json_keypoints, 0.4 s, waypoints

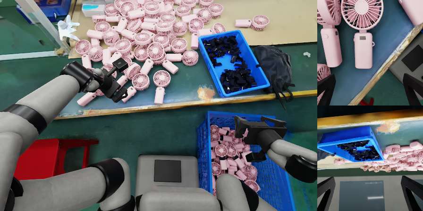R 277 -257 191, 78 0 -62, 1 100 1, 89. L 419 234 133, 26 -25 -93, -69 -72 1, 89. Camera 124 47 678, 38 2 -93, 3 -100 -2
{"right": {"points": [182.9, -257.0, 265.2, 276.5, -311.6, 190.2, 277.3, -202.6, 191.0]}, "left": {"points": [387.7, 264.7, 245.1, 380.9, 194.7, 133.6, 456.3, 273.6, 132.9]}}

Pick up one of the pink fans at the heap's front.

{"right": {"points": [206.6, -236.4, 287.7, 296.7, -275.8, 200.0, 296.3, -168.6, 219.0]}, "left": {"points": [409.5, 269.6, 168.7, 409.6, 208.5, 57.6, 466.0, 267.6, 55.2]}}
